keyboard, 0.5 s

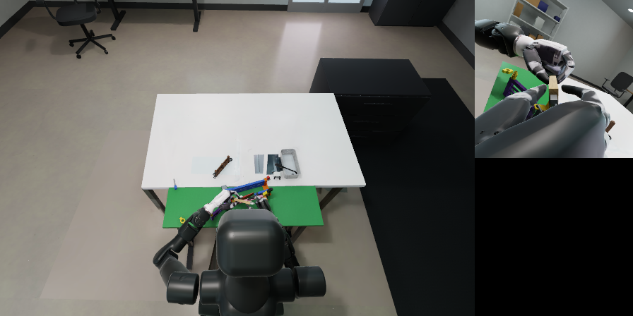R 57 1090 468, -96 -2 26, 24 -48 84, 20, tips 2 92 166, 2 133 184, -10 96 122, -27 101 119, -48 106 117. L 19 1098 482, 95 31 -5, 21 -48 85, 11, tips -4 107 162, -3 141 170, 7 110 114, 24 113 115, 42 111 114. Camera 1249, 1 83 56, 100 -1 0

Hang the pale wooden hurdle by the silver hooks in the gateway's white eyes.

R> d23 f1 s7 z6 L> x11
